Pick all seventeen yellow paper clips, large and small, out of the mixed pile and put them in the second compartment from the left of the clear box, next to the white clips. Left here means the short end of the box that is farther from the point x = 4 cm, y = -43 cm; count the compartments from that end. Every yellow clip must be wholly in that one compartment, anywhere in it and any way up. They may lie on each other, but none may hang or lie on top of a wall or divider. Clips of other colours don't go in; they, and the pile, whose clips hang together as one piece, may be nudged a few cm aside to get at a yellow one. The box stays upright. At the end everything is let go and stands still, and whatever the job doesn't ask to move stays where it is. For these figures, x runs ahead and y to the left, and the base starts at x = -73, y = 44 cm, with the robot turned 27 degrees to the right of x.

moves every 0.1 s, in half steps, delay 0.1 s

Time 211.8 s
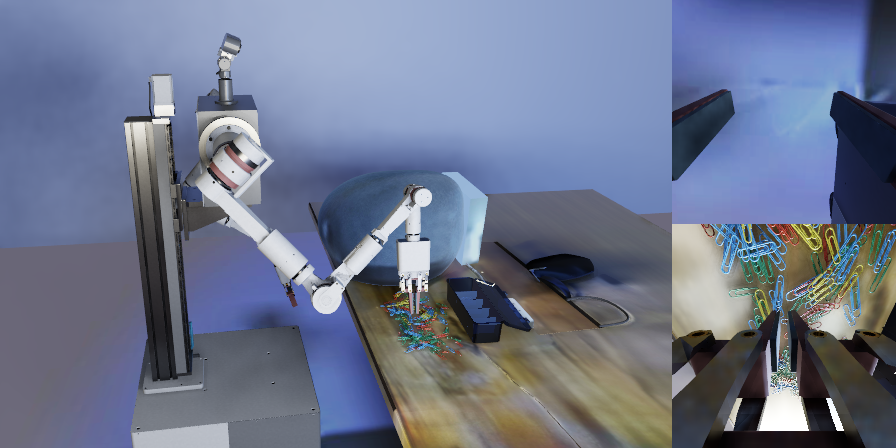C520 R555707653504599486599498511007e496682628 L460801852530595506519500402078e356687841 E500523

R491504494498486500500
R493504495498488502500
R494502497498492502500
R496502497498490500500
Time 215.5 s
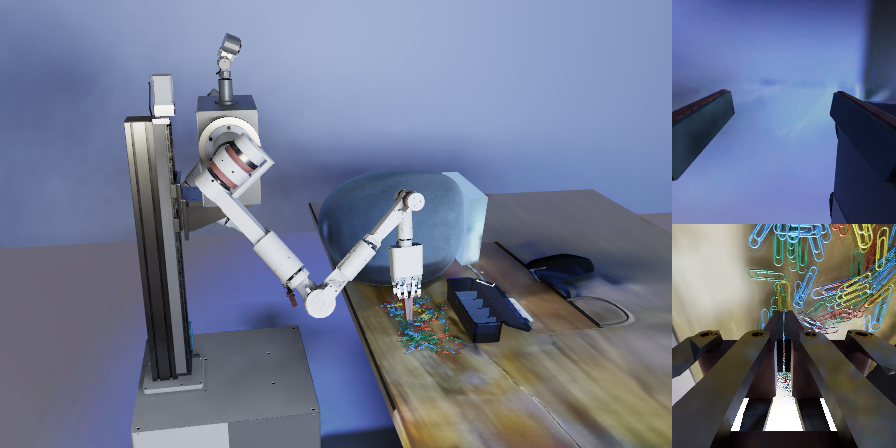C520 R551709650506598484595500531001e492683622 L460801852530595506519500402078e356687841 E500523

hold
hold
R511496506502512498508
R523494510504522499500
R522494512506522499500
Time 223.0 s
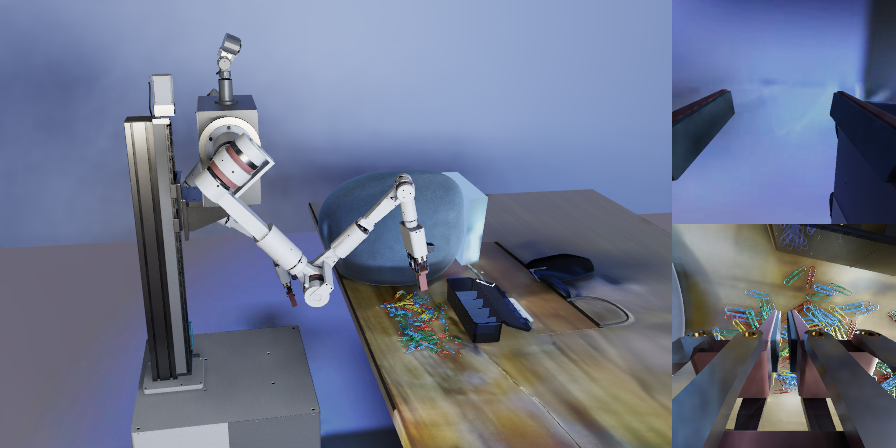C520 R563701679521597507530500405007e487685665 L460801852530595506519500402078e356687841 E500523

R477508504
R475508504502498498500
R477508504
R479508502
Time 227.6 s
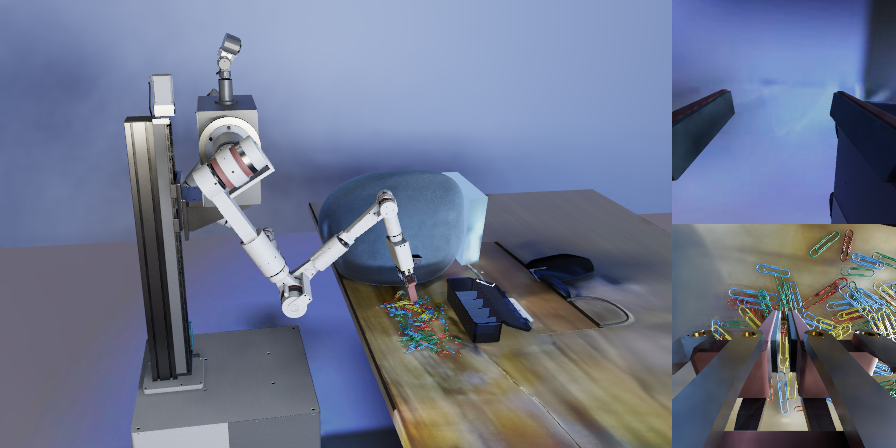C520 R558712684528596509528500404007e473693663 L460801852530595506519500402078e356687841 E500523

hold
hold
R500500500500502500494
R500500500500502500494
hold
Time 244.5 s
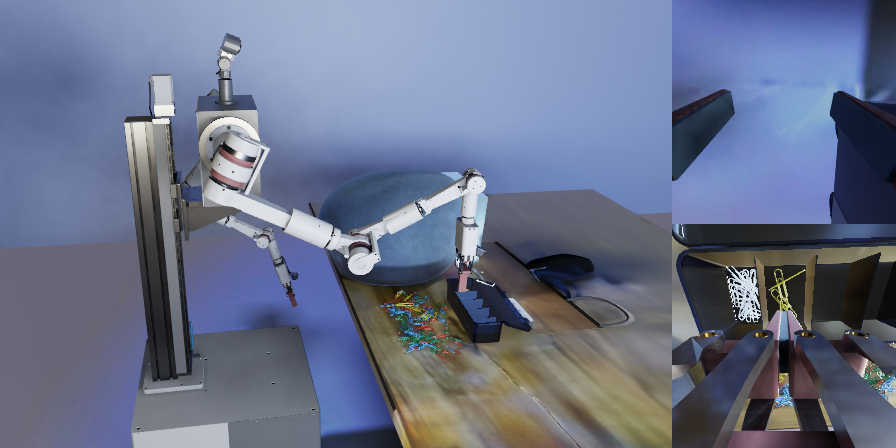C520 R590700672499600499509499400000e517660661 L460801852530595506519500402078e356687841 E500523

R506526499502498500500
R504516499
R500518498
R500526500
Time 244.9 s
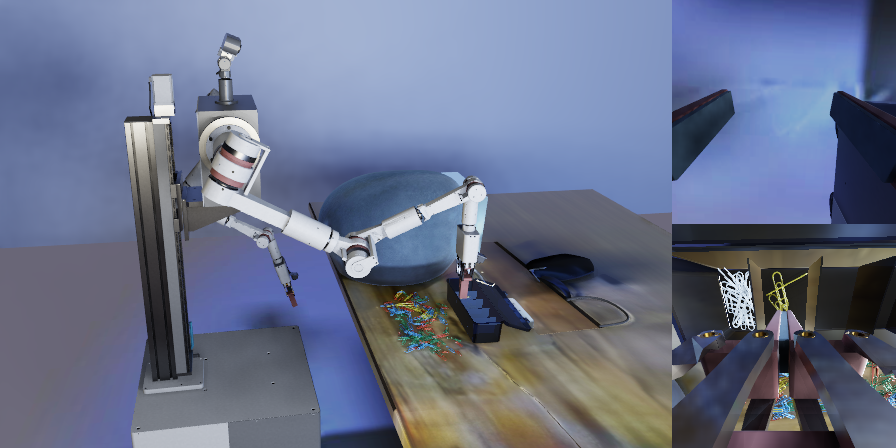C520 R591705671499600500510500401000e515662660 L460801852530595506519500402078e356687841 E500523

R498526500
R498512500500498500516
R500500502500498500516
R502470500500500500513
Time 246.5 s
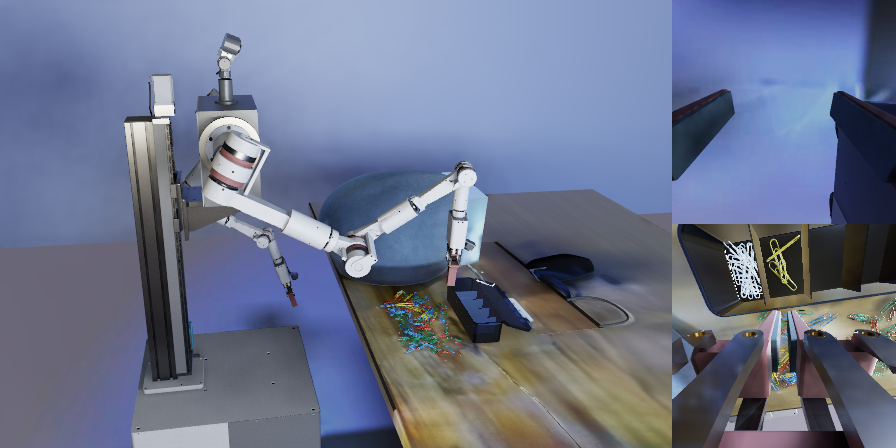C520 R582694672496600500498500400006e515662662 L460801852530595506519500402078e356687841 E500523

R477498502502508502500
R479504502500510502500
R477510502499512504500
R475512502501510504500
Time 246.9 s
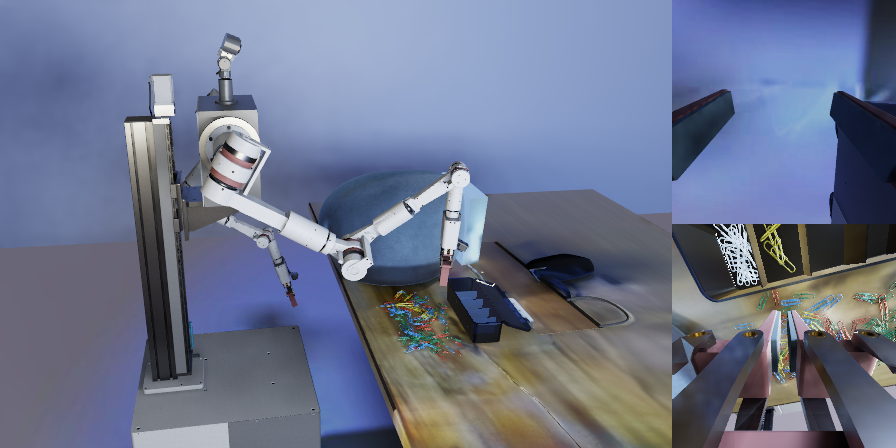C520 R577694672494600501490500401006e513665663 L460801852530595506519500402078e356687841 E500523

R475512502502510502500
R482510501500508502500
R482512501500508502500
R480514500502510502500
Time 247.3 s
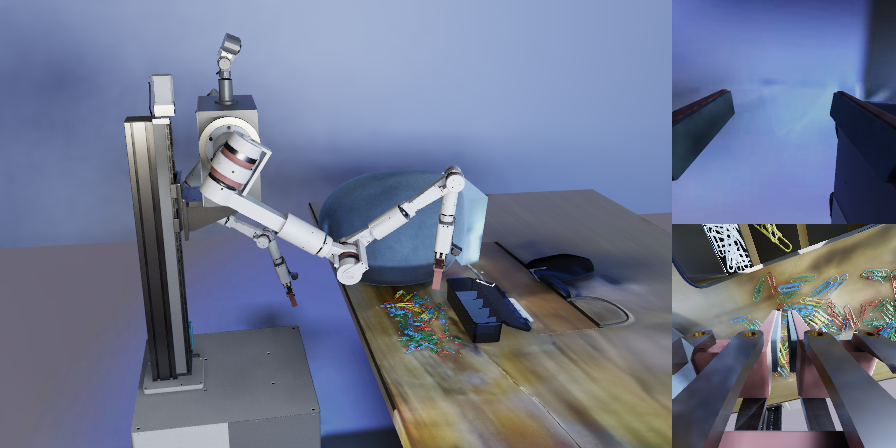C520 R571697672492600502482500402006e509668664 L460801852530595506519500402078e356687841 E500523

R478516500501512504500
R478516500501512504500
R482514501502508502500
R482514501500508502500
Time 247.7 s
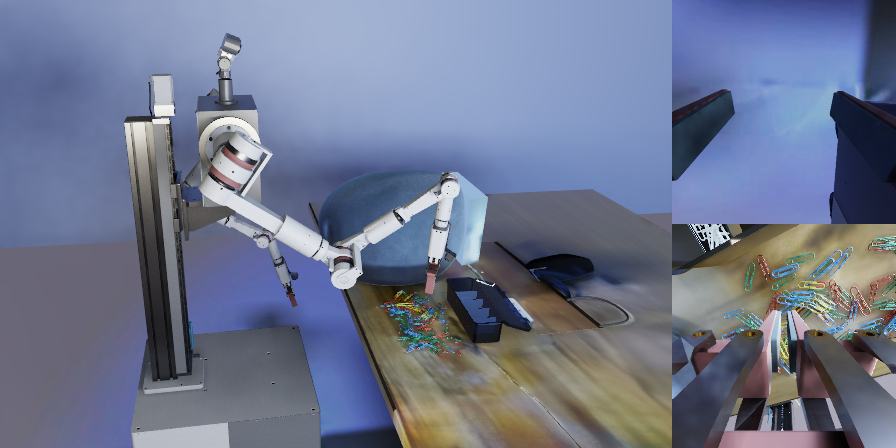C520 R567700672489599504473501404006e506671665 L460801852530595506519500402078e356687841 E500523

R481514503499510504500
R482514501501510504500
R484512501502508502500
R486512501500508502500
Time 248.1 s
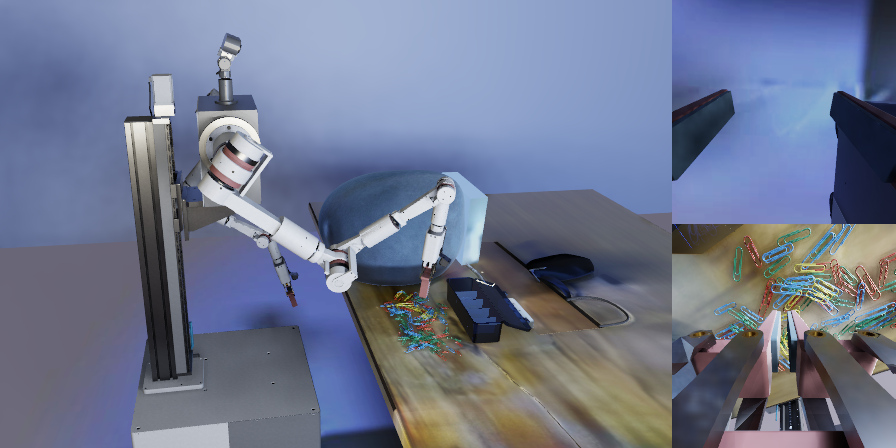C520 R563703672487599504467500406006e504673665 L460801852530595506519500402078e356687841 E500523

R490508500500506502500
R490506500502506502500
R490508500502510502500
R490508500500510502500
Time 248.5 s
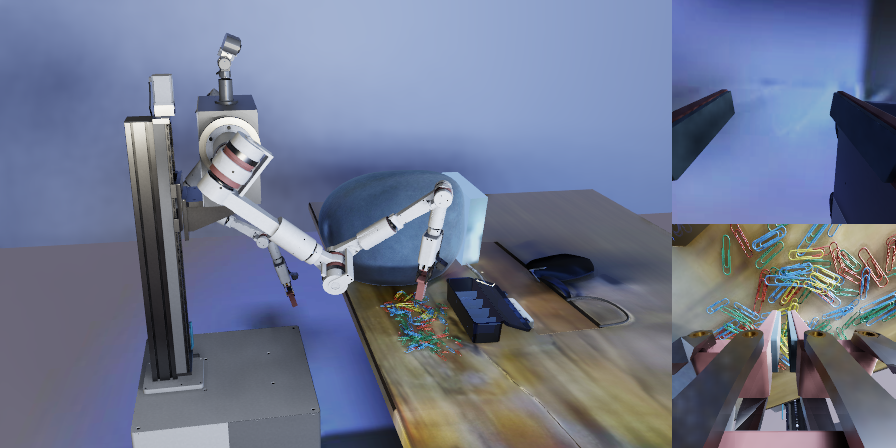C520 R561705672486599506461500408006e501675666 L460801852530595506519500402078e356687841 E500523

R490506500500508502500
R492506501500508502500
R492504501500506502500
R493504503502508502500
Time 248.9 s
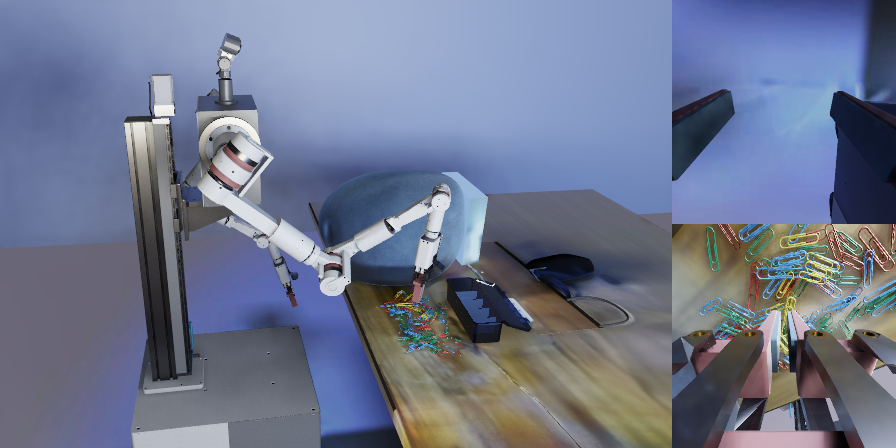C520 R559707672485599506455499411006e500676667 L460801852530595506519500402078e356687841 E500523

R496506501502510502500
R494506501502510502500
R494504501501510504500
R494504501499510504500
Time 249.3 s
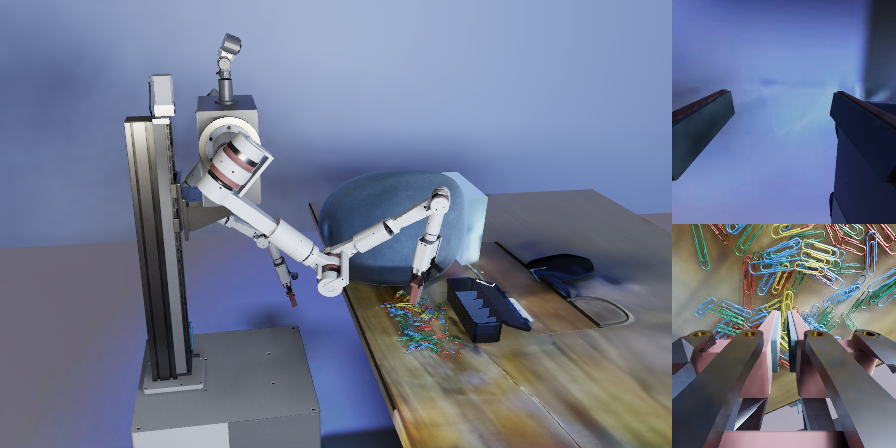C520 R557708672483598508448499414006e499676668 L460801852530595506519500402078e356687841 E500523

R496506501
R498506502
R498506500502502498500
R498506502
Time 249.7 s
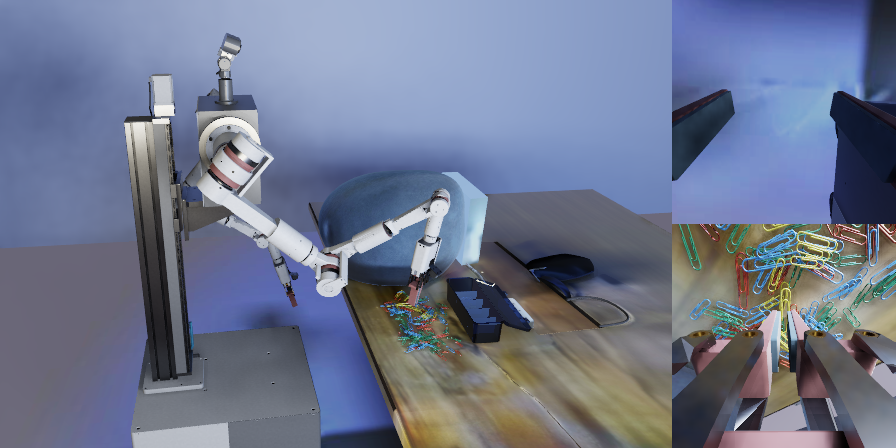C520 R556710672483598509445498416006e498677668 L460801852530595506519500402078e356687841 E500523

R498506502500502500500
hold
hold
hold
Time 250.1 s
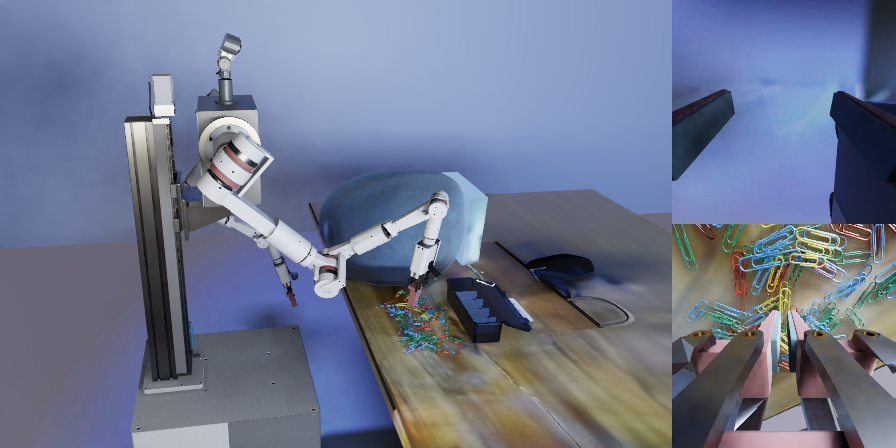C520 R556711673483598509444498417006e497678669 L460801852530595506519500402078e356687841 E500523

hold
R500502500500502498500
R498506502501504496500
R498508502
R498508502503504496500
R498506502
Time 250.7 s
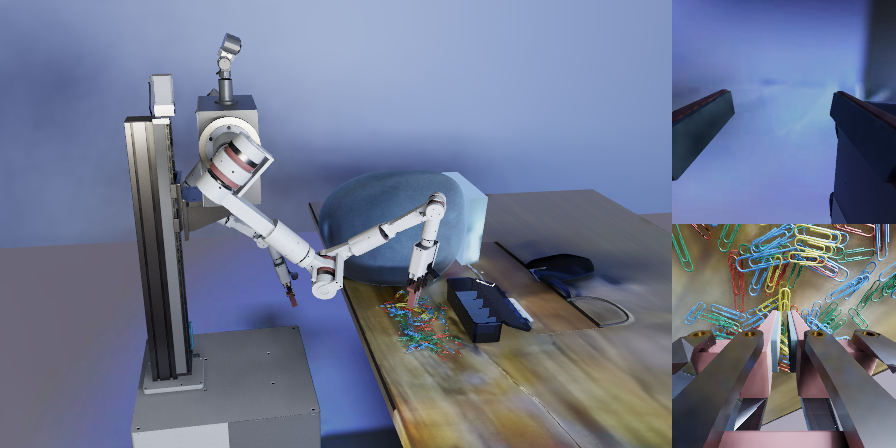C520 R556712673485598510442500418006e495679669 L460801852530595506519500402078e356687841 E500523

hold
hold
hold
hold
R500500500500500500494
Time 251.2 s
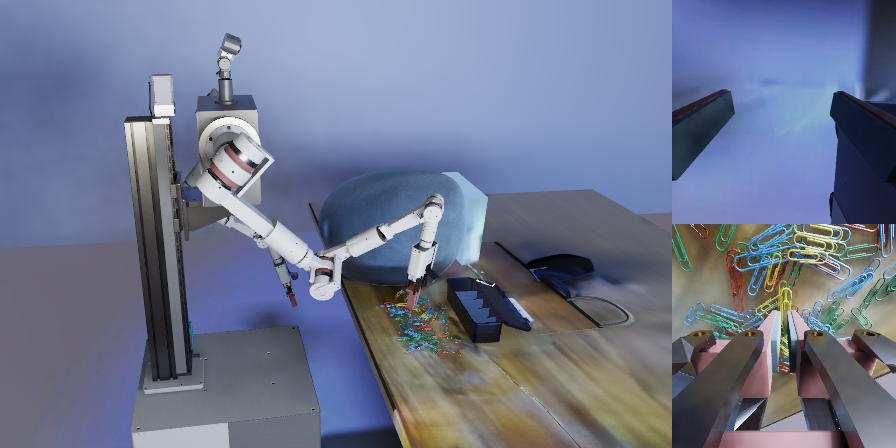C520 R555713673486598511442501419006e494679669 L460801852530595506519500402078e356687841 E500523

R500500500500500500494
hold
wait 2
R500478500
R500458500
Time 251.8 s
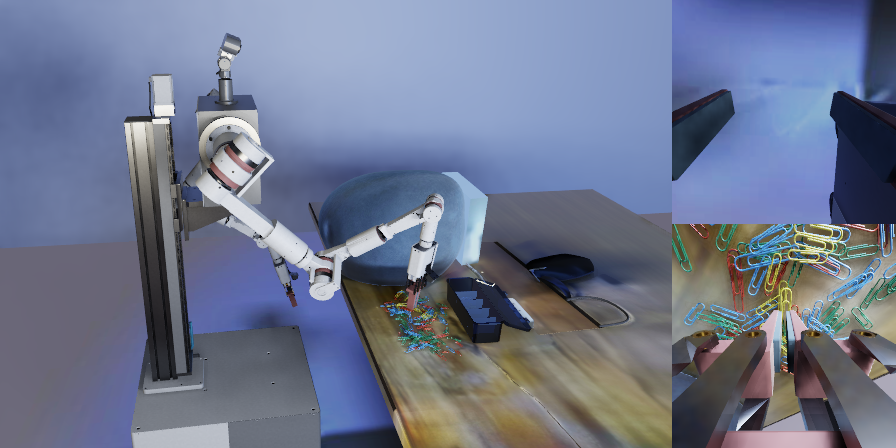C520 R555712673486598511442501419004e494679669 L460801852530595506519500402078e356687841 E500523

R504472499
R504492499
R500500500
hold
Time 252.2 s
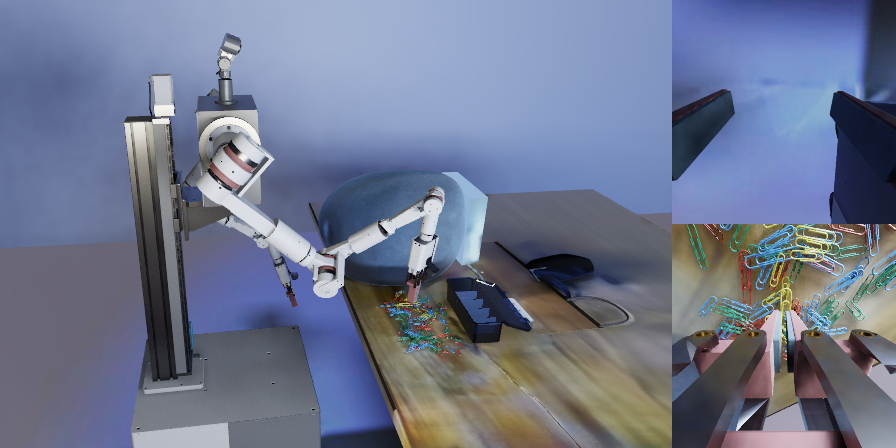C520 R556708673486598512441502419004e497677669 L460801852530595506519500402078e356687841 E500523

hold
R533476498497490495509
R565454498496480491500
R578446496494478491500
R578446496494478491500
R578446498496476491500
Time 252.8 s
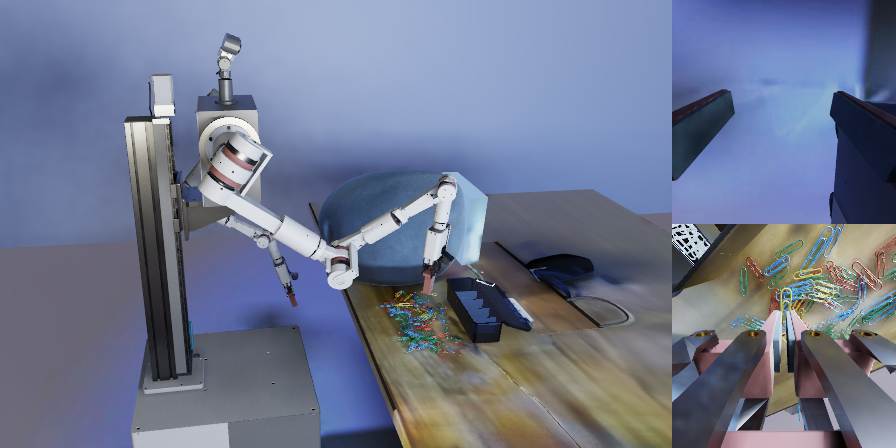C520 R566701673490599507451501413004e505671668 L460801852530595506518500402078e356687841 E500523

R578446496496476491500
R543468498497488495500
R510488500
hold
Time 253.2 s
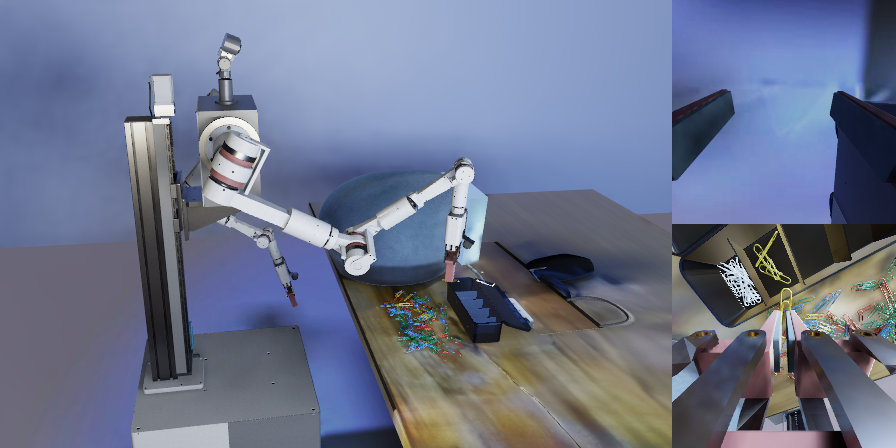C520 R581691672495600503465501406004e515661666 L460801852530595506518500402078e356687841 E500523

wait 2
R512504500500498498500
R523510498498494498500
R525510496498492498500
R525508498498492498500
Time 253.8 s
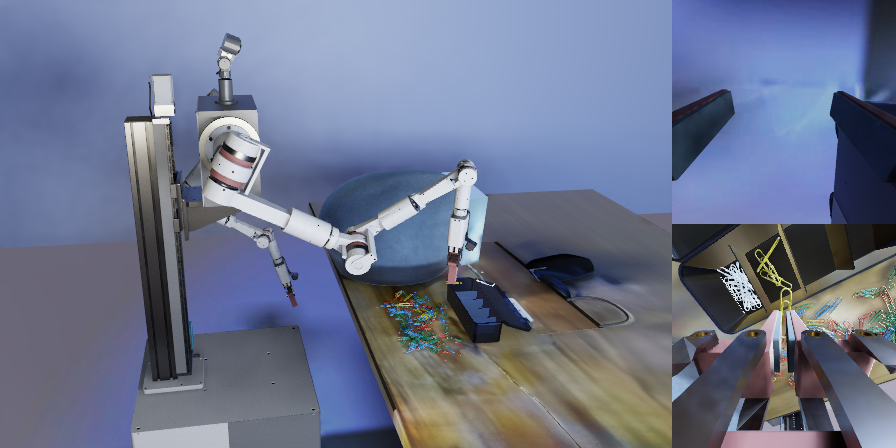C520 R583693672496600502468501405004e515660665 L460801852530595506518500402078e356687841 E500523

R525510498498492498500
R525510498499492496500
R523508498499494496500
R514504499
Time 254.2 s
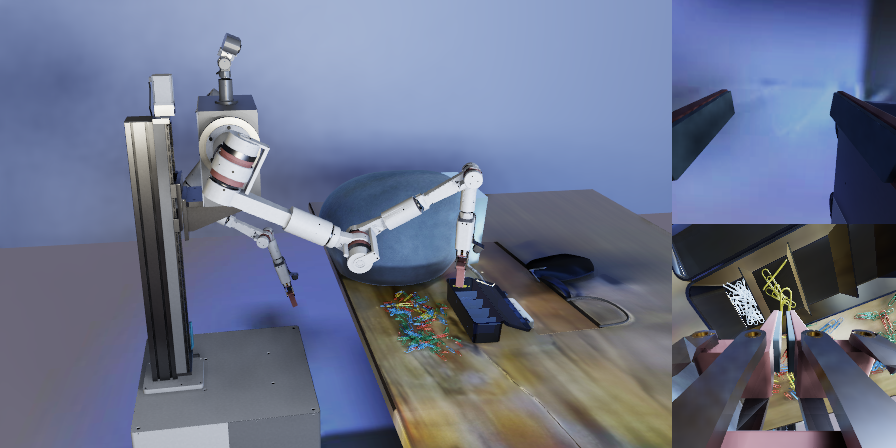C520 R588695671498600501473500404004e517659665 L460801852530595506518500402078e356687841 E500523

R506512499
R504524501498498500500
R502528500
R502528500
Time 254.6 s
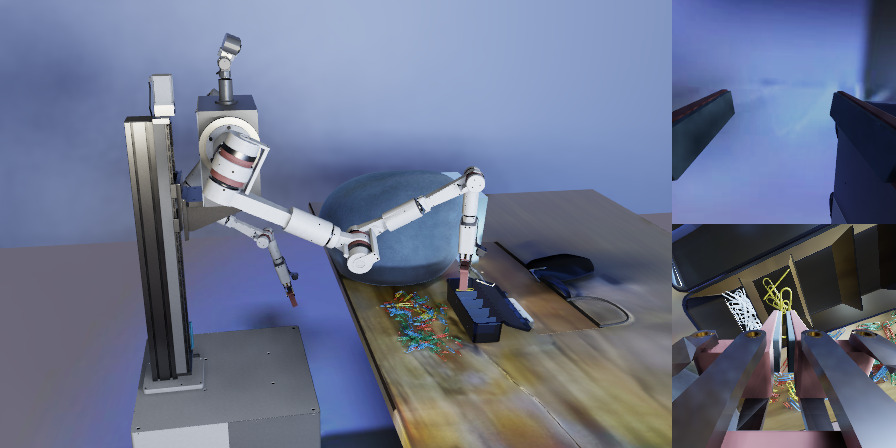C520 R591697671499600500475500403004e517659664 L460801852530595506518500402078e356687841 E500523

R502526500
R502526500
R502520500
R500520500
